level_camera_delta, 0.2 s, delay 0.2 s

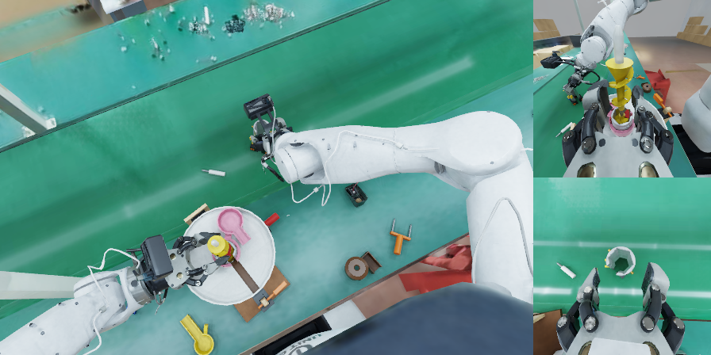R -3 804 412, -33 71 63, 88 0 47, 77. L -92 645 75, 91 -3 42, 42 1 -91, 36. Camera 910, 0 95 33, 100 0 0

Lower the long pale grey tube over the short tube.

R500500500500500500499 L500509500500500499464
